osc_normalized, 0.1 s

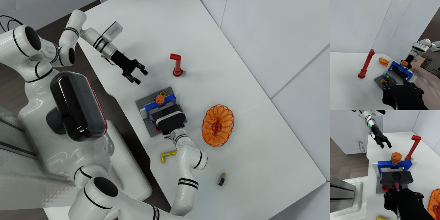R 296 -63 103, 7 57 -82, 99 -11 1, 12. L 288 155 126, 39 -87 -29, -77 -48 42, 55. Camera 144 -314 1347, 13 24 -96, 87 -49 -1

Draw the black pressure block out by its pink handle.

[0.013, -0.064, 0.011, 0.010, 0.004, -0.026, 1.00, 0.000, 0.000, 0.000, 0.000, 0.000, 0.000, -1.00]
